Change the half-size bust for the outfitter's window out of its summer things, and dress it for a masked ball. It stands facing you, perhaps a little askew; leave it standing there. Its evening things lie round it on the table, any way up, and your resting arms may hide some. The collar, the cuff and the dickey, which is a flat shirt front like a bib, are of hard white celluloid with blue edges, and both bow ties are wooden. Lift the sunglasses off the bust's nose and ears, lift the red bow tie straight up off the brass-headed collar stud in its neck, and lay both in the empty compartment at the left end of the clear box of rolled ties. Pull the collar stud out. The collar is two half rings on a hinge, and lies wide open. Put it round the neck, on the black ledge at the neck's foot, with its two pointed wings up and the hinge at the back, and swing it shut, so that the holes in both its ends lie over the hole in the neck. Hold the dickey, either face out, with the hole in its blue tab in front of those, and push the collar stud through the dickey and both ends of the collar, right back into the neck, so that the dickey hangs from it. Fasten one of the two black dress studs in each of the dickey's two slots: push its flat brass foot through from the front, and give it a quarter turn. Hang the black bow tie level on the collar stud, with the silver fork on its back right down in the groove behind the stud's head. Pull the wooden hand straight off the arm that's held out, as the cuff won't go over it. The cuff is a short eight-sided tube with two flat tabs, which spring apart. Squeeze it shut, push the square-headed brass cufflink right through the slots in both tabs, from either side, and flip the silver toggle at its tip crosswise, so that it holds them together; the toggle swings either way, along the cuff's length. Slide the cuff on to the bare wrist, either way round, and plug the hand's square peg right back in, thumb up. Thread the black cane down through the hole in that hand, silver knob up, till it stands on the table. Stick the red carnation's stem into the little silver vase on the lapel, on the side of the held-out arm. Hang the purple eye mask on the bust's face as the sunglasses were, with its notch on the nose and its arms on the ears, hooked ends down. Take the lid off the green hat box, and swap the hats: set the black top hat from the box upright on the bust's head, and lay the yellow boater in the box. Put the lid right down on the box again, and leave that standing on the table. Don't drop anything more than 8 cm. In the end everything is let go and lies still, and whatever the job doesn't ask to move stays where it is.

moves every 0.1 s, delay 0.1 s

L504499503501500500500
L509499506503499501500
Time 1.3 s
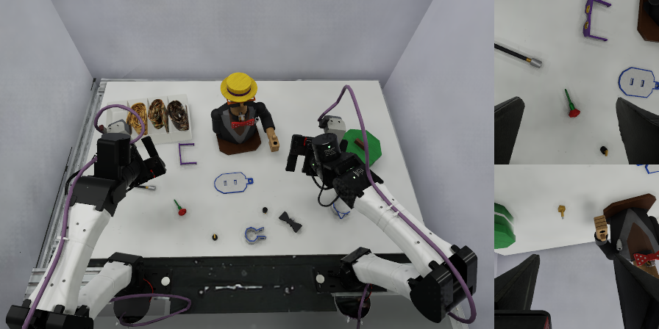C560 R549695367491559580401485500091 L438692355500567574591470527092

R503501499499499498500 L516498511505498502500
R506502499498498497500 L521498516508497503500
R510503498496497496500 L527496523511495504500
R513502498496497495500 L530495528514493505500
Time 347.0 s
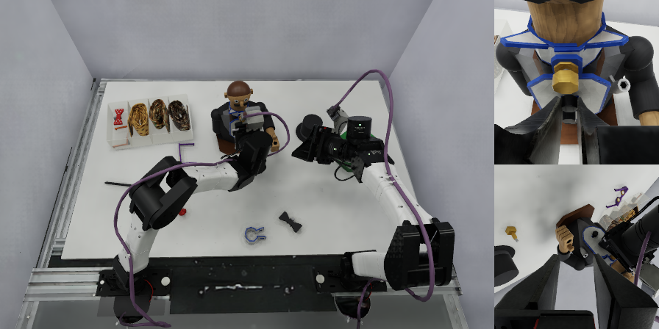C560 R544698374437552558424442471041 L502704403478510597598499522015

hold
hold
hold
hold
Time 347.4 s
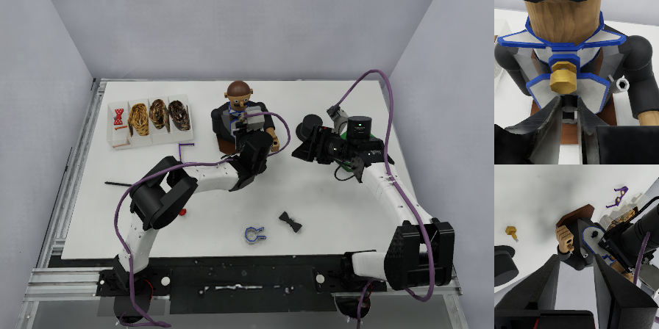C560 R544698374437552558424442471041 L502705403478510597598500522015

hold
L500499500501500498490
L500499500502500495490
L500499500503500492490
L499498500504500488490
L499498499506500483490
L498499499507500480490
L496499499507500478490
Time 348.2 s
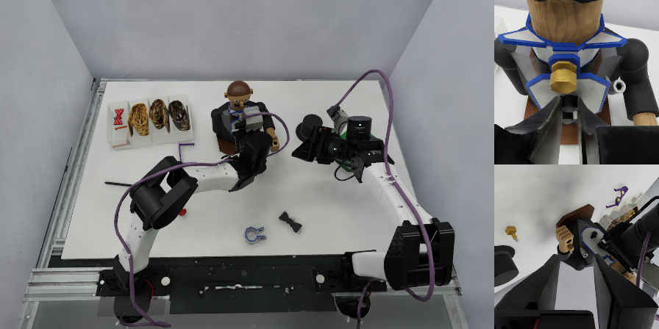C560 R544698374437552558424442471041 L503704404479509597597492522015

L494499498506499478490
L493499498506499478490
L492498497505500478490
L491498497505500478490
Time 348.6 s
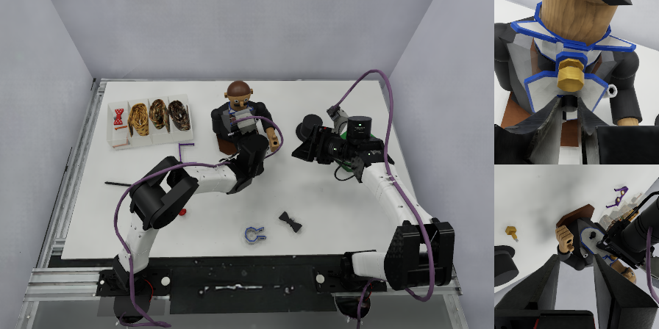C560 R544698374437552558424442471041 L504705404480507598594472521015

L491498498504501479490
L491498497504501479490
L491498497504501479490
L491498497504502479490
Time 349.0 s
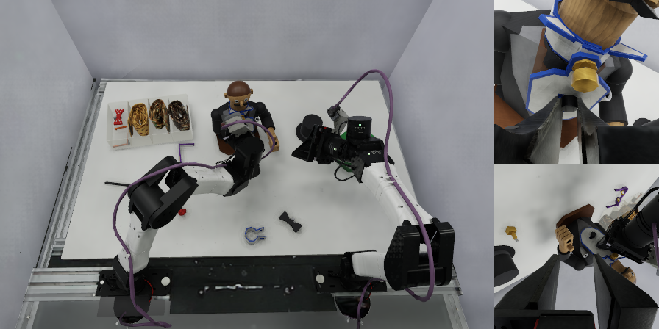C560 R544698374437552558424442471041 L503705404482506598587454519015

L491498497504502479490
L491498497504502480490
L491498497504501480490
L491498497504501480490
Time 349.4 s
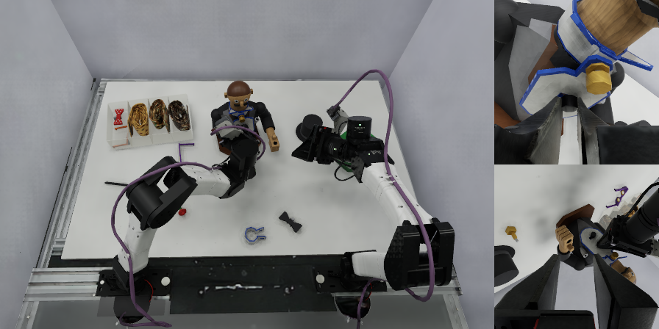C560 R544698374437552558424442471041 L503705404484505599578440516015

L491499497504501480490
L491499497504501479490
L491499497504501479490
L491499497504500479490
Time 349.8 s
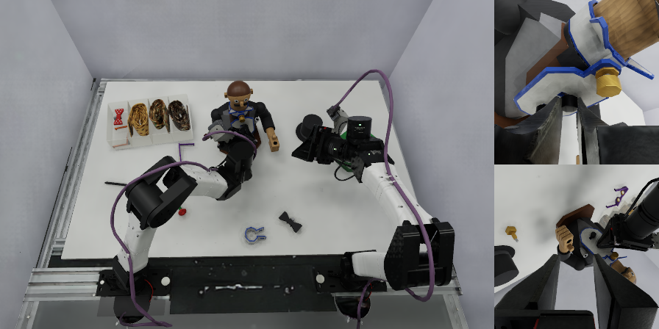C560 R544698374437552558424442471041 L503706404486504599566426512015

L491499497504500479490
L491499497504500479490
L491500497505500479490
L491501497505499478490
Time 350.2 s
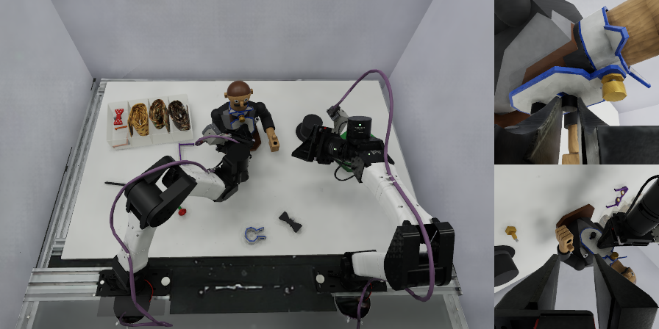C560 R544698374437552558424442471041 L503705404489503599551414508015

L491501497505499478490
L491501497505499478490
L491501497505500478490
L491501497505500478490
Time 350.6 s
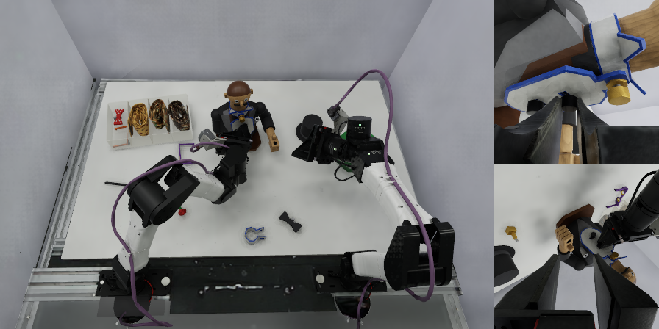C560 R544698374437552558424442471041 L503706404490500599534406504015

L491501496505500478490
L491502496504499479490
L490502496504499479490
L490503497503499482490
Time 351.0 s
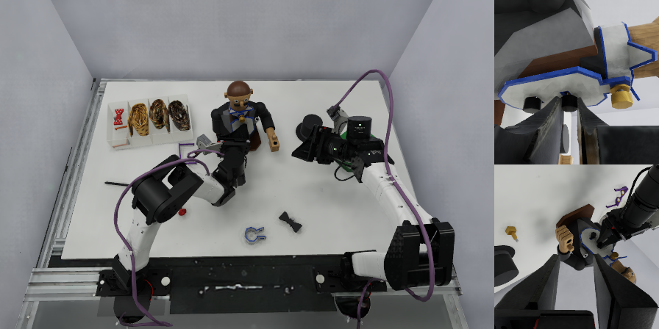C560 R544698374437552558424442471041 L503706404491498600516401500015

L490504496503499485490
L491503497502499490490
L490503497501499493490
L490503497500499496490
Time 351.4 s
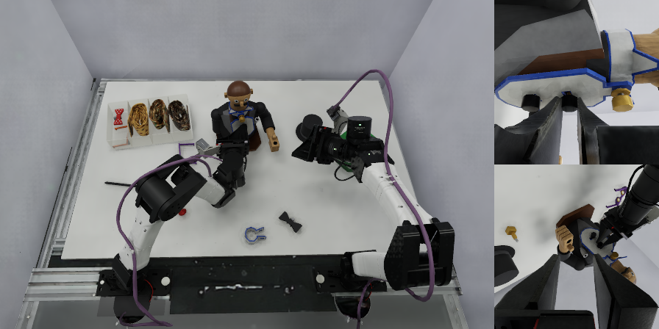C560 R544698374437552558424442471041 L503706404491496599503400497015

L490503496
L490503496
L490503496
L492502497
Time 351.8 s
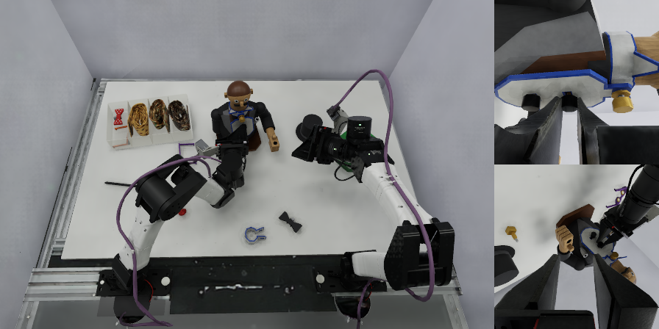C560 R544698374437552558424442471041 L502707404491496600500400496015

L496500498
L498499498
hold
hold
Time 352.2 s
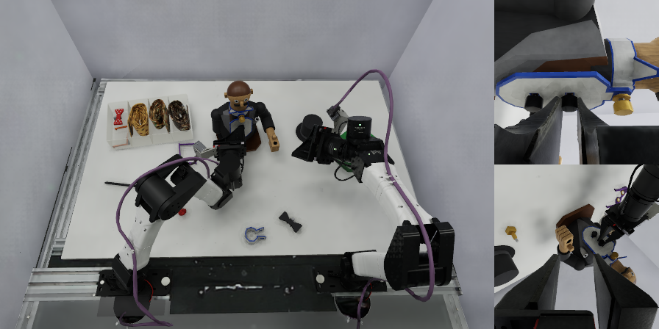C560 R544698374437552558424442471041 L501707403491496599499400496015

hold
hold
hold
hold
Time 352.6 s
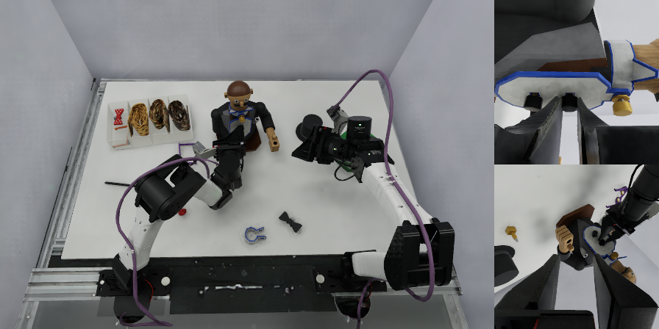C560 R544698374437552558424442471041 L500707403490496599499400496015

L502500500
L502500500
hold
hold
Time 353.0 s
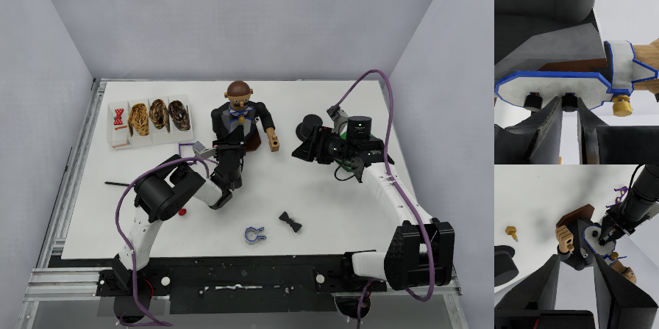C560 R544698374437552558424442471041 L500707403490497599499400497015

hold
L501500500
L501500500500500501514
hold
L500501500
L500499500500500500492
L500498500501500499491
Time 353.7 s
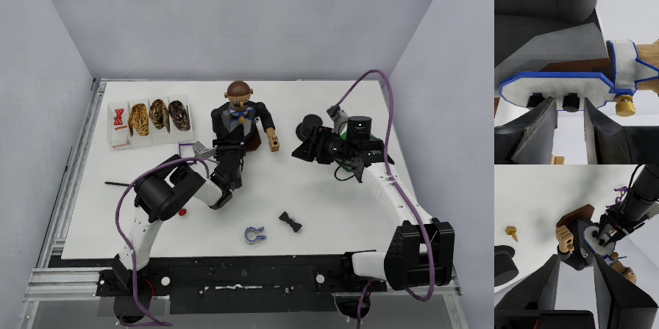C560 R544698374437552558424442471041 L500708403490497599501400498027

L500498500501500499493
hold
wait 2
L500499500501500499508
L500499500501500499508
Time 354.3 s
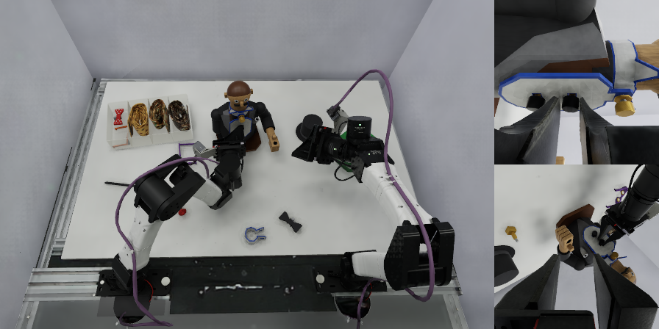C560 R544698374437552558424442471041 L500708403490497599501400497020

L502498496501500499506
L503498492
L504499487
L503500484
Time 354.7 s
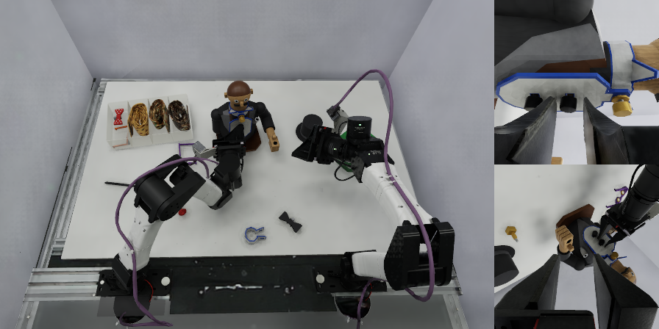C560 R544698374437552558424442471041 L500707403489497599500400497027

L503500485
L501498487
L500495489
L499495489
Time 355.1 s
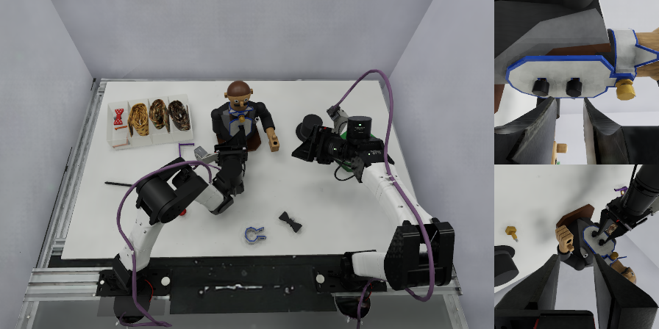C560 R544698374437552558424442471041 L502709399489497599501400497027

L501496488
L501497488
L501497490
L499496493
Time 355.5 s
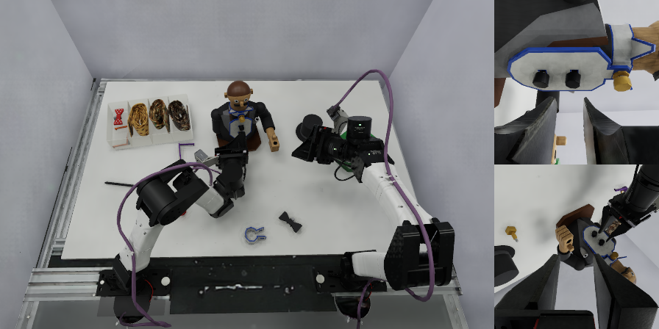C560 R544698374437552558424442471041 L502708396489497599500400497027

L499496496
L498496497
L499496498
L499497498
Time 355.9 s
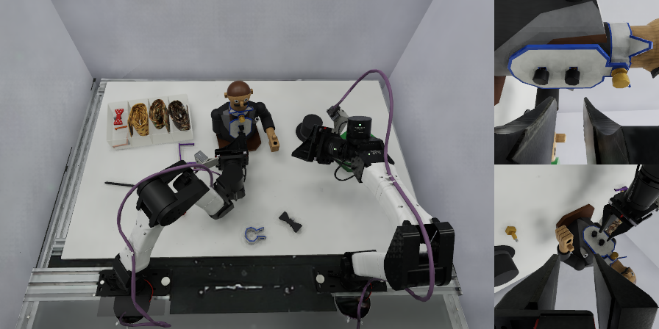C560 R544698374437552558424442471041 L502708395489497599500400497027

L500497498
L500499498
hold
hold
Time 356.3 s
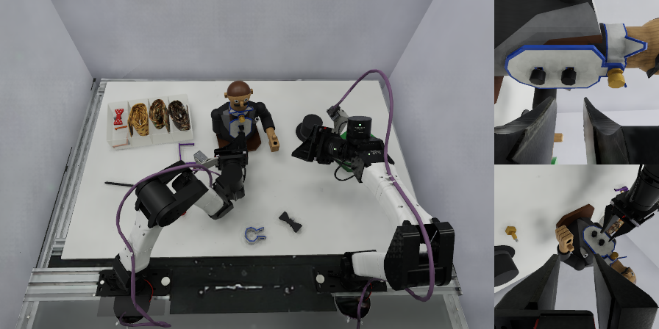C560 R544698374437552558424442471041 L502707395489496599500400496027

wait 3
R499502497497501500500
R498504494495502500500
R498508490492505498500
R499511486489507497500
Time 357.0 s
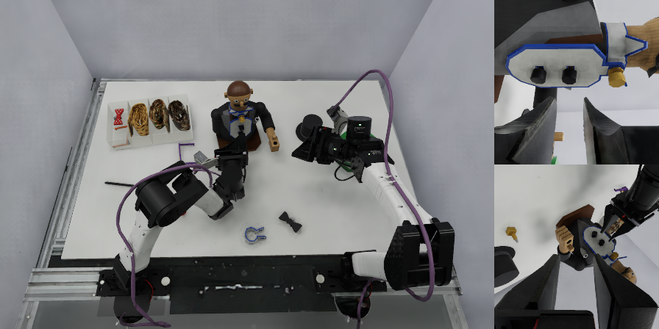C560 R544698373437553557424441471041 L502707395489496599500400496027

R501516479484512494500
R503519473481516492500
R504522468478519490500
R506525465477521488500
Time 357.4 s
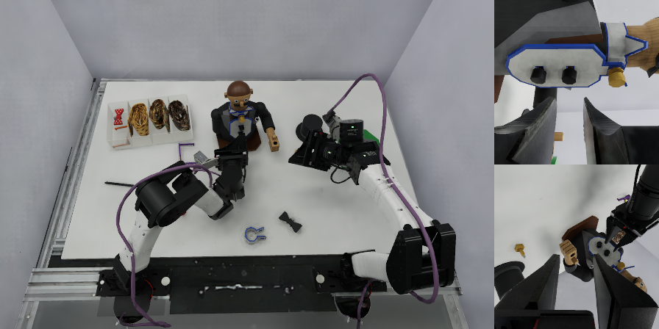C560 R542701368443562554421441484041 L502707395489496599500400496027

R508527467475522487516
R511527469475522487516
R512526470476523487523
R511523471477523486512
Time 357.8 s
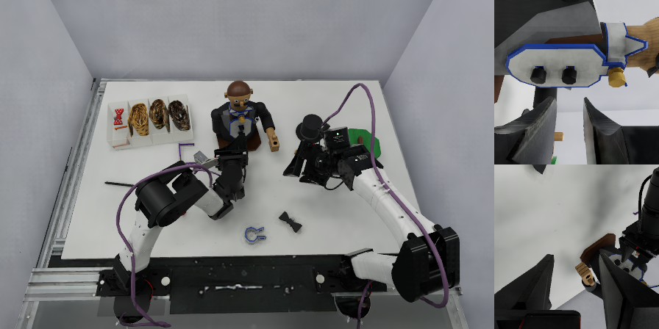C560 R541708359457578546415448508058 L502707395489496599500400496027

R510522472478522486520
R510522472478522486513
R511521472479522486521
R512520472480521486513
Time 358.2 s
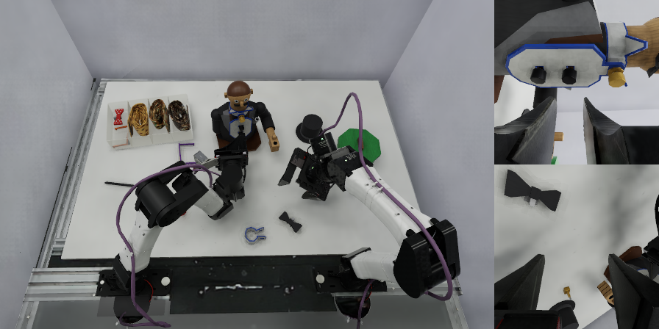C560 R540714351471589534413460531081 L502707395489496599500400496027

R511519472481520487509
R511518472482519487500
R510516474484517488500
R510511481488513490500
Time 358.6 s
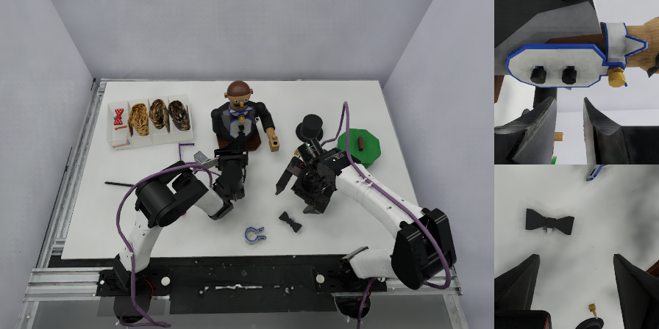C560 R540718344482596522416473547091 L502707395489496599500400496027

R510509484489512490500
R510508486490511490500
R510508485489510489500
R510508485490509490500
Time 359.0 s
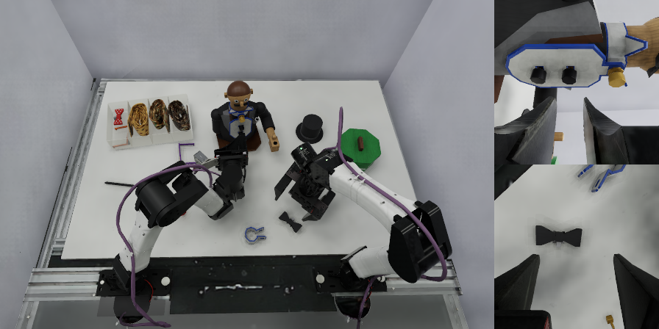C560 R540721340488598513420483558091 L502707395489496599500400496027

R511506487491508490500
R510505487492507491500
R509505487492506491500
R509506487493506491500
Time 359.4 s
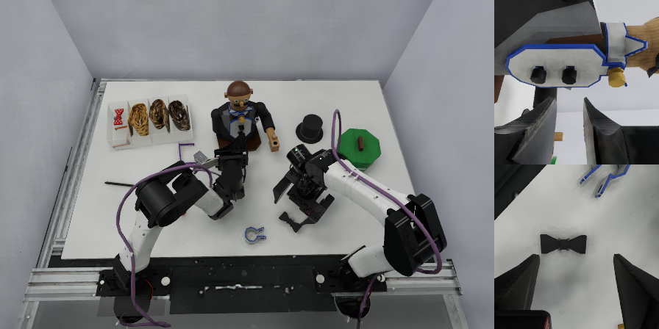C560 R539724337493600506424491564091 L502707395489496599500400496027

R510504489494505492500
R510502491496504493500
R511501492497502493500
R511501493497502494500
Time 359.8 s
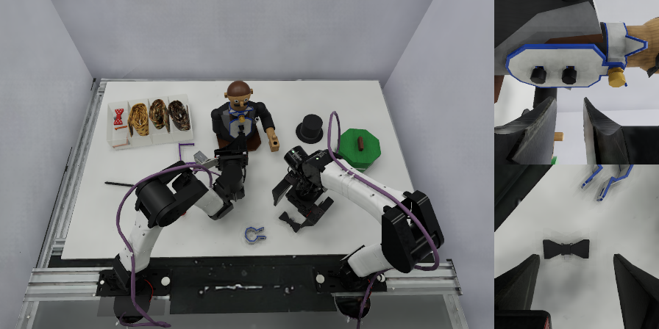C560 R539725336494600503426494567091 L502707395489496599500400496027

R511501493497501494500
R511501493497501494500
R510501494497501494500
R508501496498501495500
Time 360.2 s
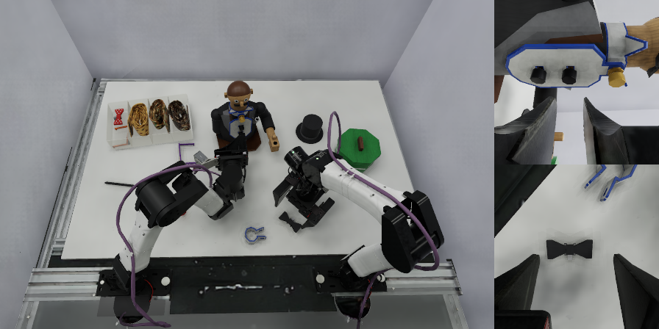C560 R540725335496600501426497567091 L502707395489496599500400496027

R505500498499501497500
R502500499
hold
hold
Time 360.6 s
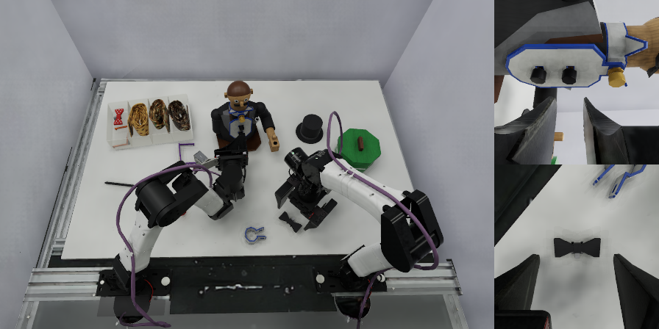C560 R542725334500600499427501568091 L502707395489496599500400496027

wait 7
R498503502
R498507503502500501500
R497514503
R498520503
R500520500
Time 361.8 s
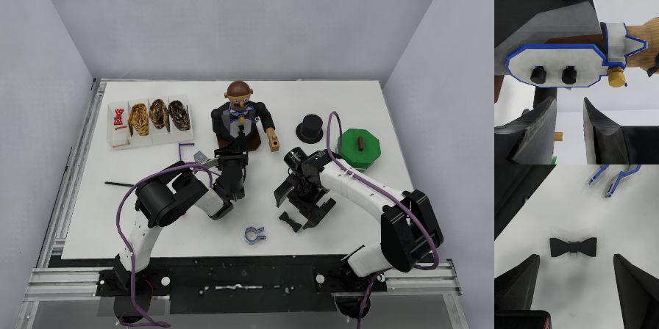C560 R541726335499600502426498568091 L502707395489496599500400496027

R502521498
R502520498
R503520497
R503520496
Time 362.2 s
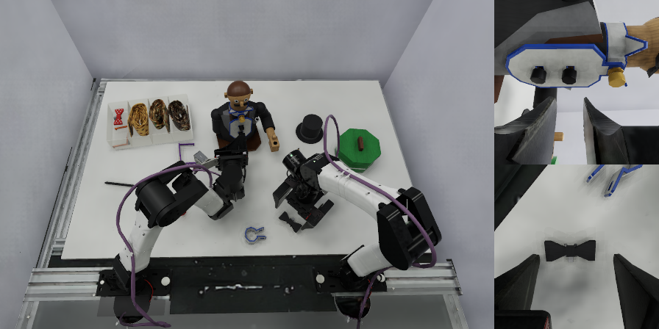C560 R541729336499600502426497568091 L502707395489496599500400496027

R503519496
R503519496
R504518496498500499500
R504515496
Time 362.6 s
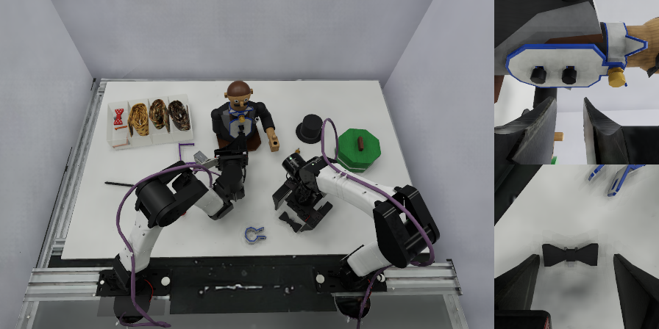C560 R541733336499600502427497568091 L502707395489496599500400496027

R504512495
R505510494
R505509494
R505509494
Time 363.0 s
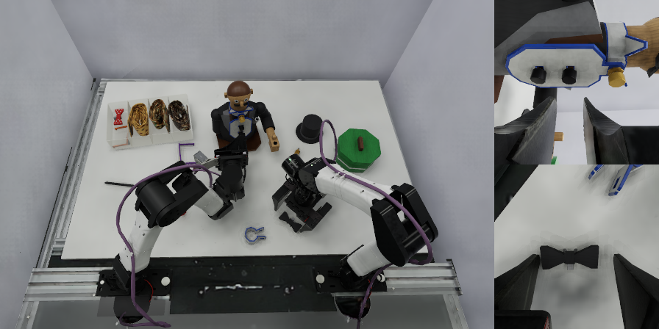C560 R541734336499600502427497568091 L502707395489496599500400496027

R505508495
R505508494
R504507495498500499460
R502504497498499499460
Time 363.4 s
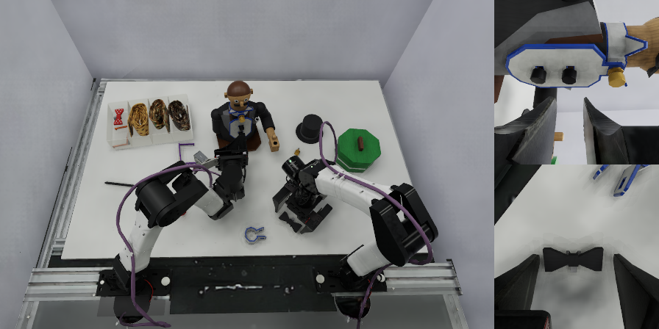C560 R541735335499600501427499568086 L502707395489496599500400496027

R500502499499499500460
R500501500499499500460
R500501500499499500460
R500501499499499500460
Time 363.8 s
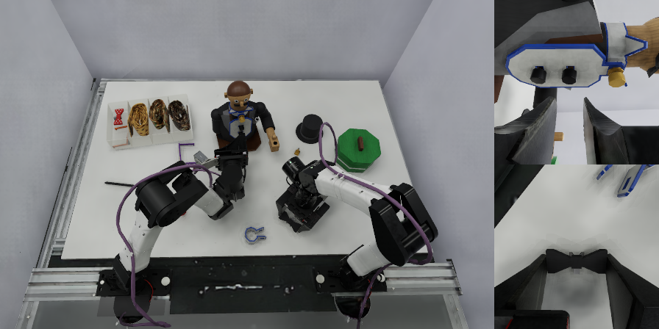C560 R542736334500600501426499568069 L502707395489496599500400496027

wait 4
R501497499
R501493497498500499490
R501486497
R502478497
R500470500
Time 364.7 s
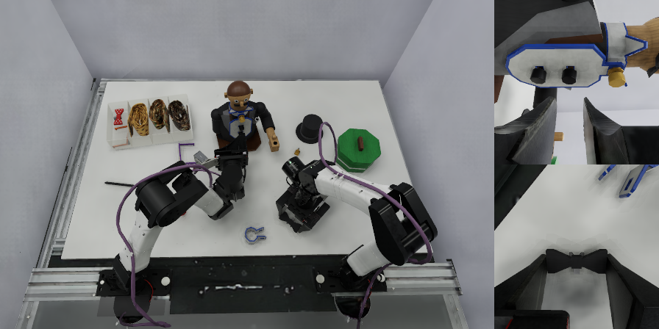C560 R542735334500600499426501567069 L502707395489496599500400496027

R498464503501500501490
R498470502
R500477499
R502484497
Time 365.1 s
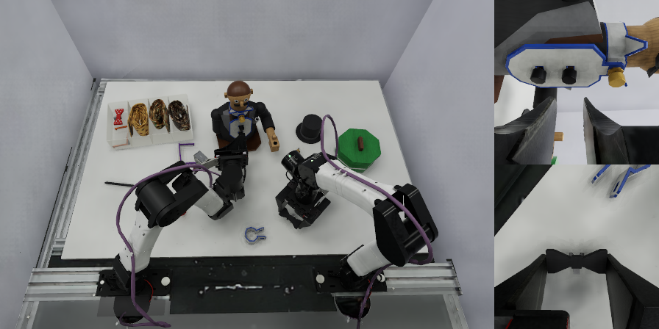C560 R541730335501600499426501567069 L502707395489496599500400496027

R501487498
R500487500
R499487501503500502490
R499488502503500502490
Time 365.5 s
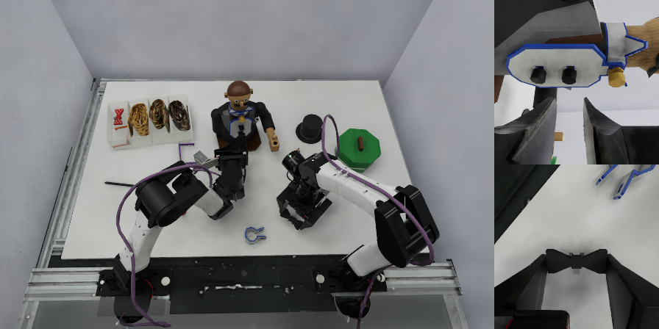C560 R542729334501600498426502567069 L502707395489496599500400496027

R499492502
R499497501
hold
hold
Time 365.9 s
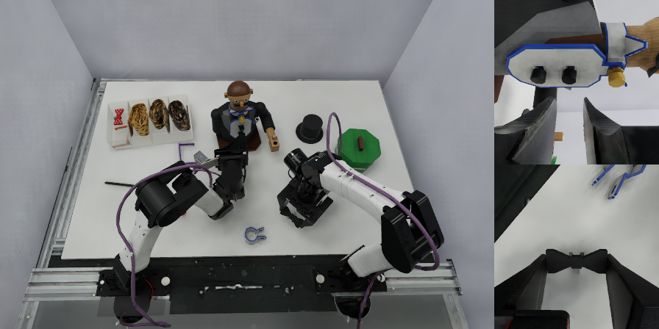C560 R542726334500600501426499567069 L502707395489496599500400496027

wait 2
R499498502501499499490 L498499501500501502500
R498495505502499498490 L497498501500502504500
R496490509505497498490 L494497501500504507500
R495486512508496496490 L493496500501506509500
R493479517513494494490 L488492501502509513500
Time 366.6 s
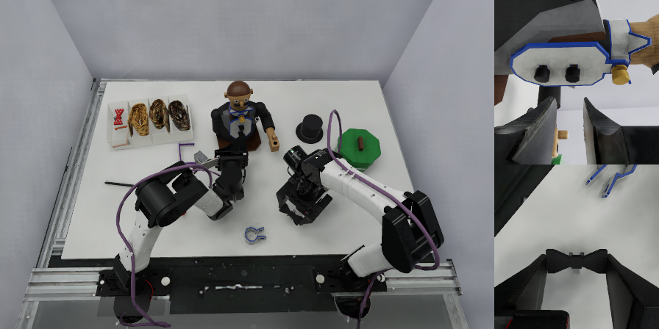C560 R540723336499600504426497567069 L502709394491497600504400498027

R491472522516492492490 L484486502503512516500
R495478519514494493490 L487484502503511512500
R495477522515494493490 L490483501504512513500
R496479524516493491490 L493485499504514514500
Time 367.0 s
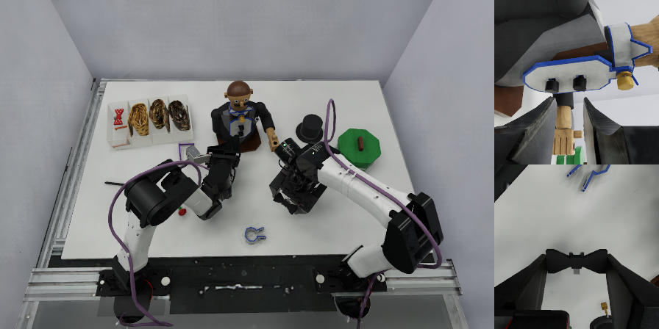C560 R536715341500599516421490561069 L497709394498498600517401498027

R494478524516493492490 L492490498503514515500
R490476530519492492490 L489488499503514515500
R489476532521492491490 L490487499503515516500
R491481529519493492490 L494491498502513514500
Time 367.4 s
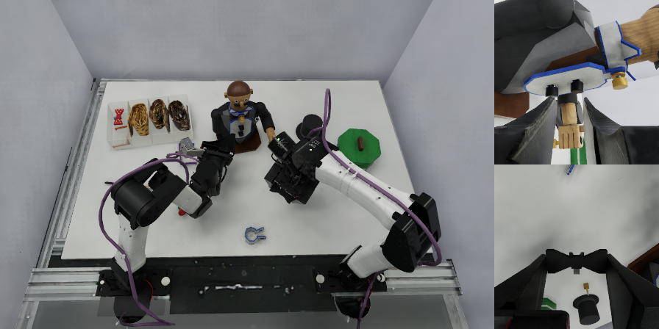C560 R532707347503595531416485552069 L493706395511496599530405493027

R489480531521493492490 L492494497501514517500
R489480535523492492490 L491498497500516519500
R483477541527491493490 L487500496499517522500
R479474545530490493490 L485498497500517523500
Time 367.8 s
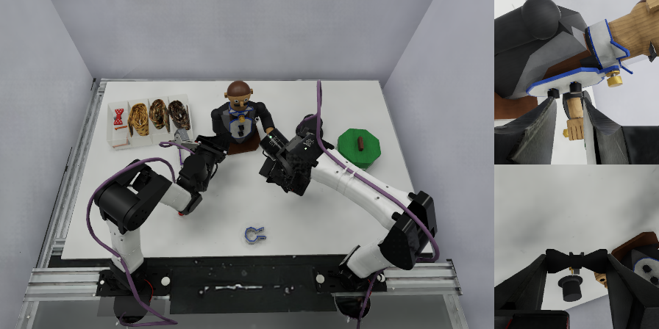C560 R529702353505589546411484542069 L489704395523497597542410487027

R478473547531490493490 L486499495500519524500
R476471549532490494490 L487501493500521525500
R476469550533490494490 L487502492499521525500
R475467550534491495490 L488501491500521524500
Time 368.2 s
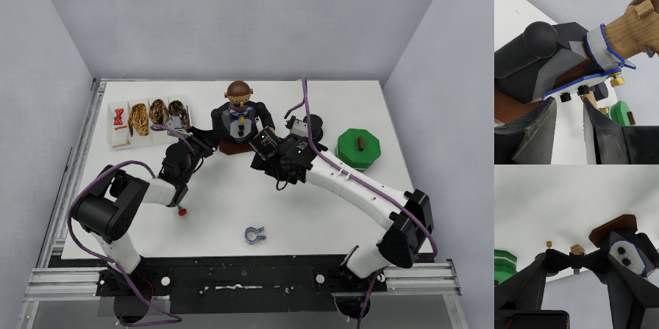C560 R524697363504576565405482527069 L483701396536502593557421479027

R476468548533491494490 L493499492500519520500
R477472546532492494490 L496495494501517516500
R479477543531492493490 L500491497502512509500
R480479541530493494490 L502489499503508505500
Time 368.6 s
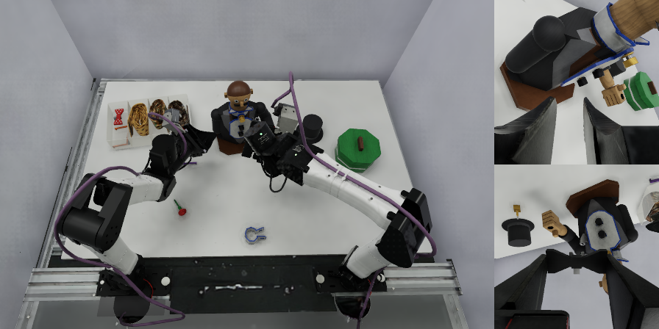C560 R518689373498558581403480512069 L479703394547510587567431472027

R478478543532492495490 L502489500503505502500
R476475545533492496490 L501488502503503500500
R477479544534492496490 L500486503503501499500
R478481541534491497490 L499485504503501499500
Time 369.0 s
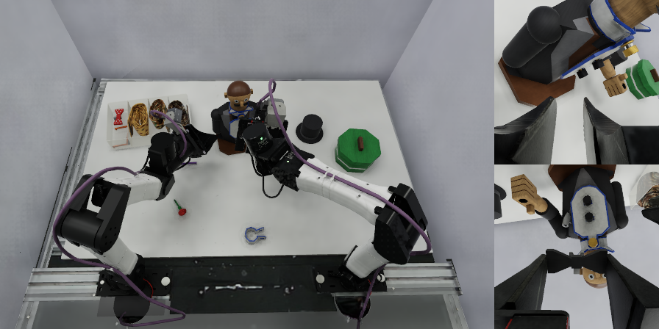C560 R511687384491536593401488495069 L480704392553513584568434468027

R487482531527495499490 L498485504503500499500
R489483527525495500490 L498486504504500499500
R488481522523494501490 L498489503503500499500
R489486518520494501490 L499495501
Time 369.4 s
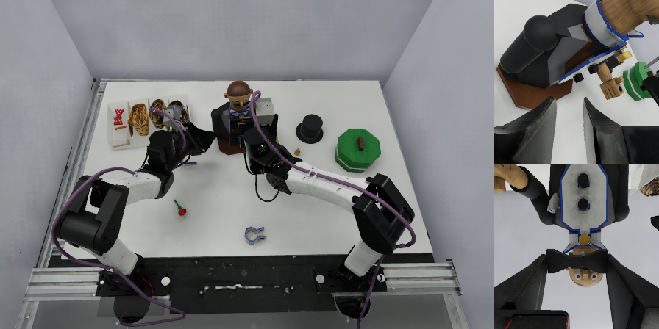C560 R507687393487516598401497487069 L479701393553511584567434466027

R491493515516494501490 L500498501
R493494512513495501490
R494494510512495502490
R496497506509496502490
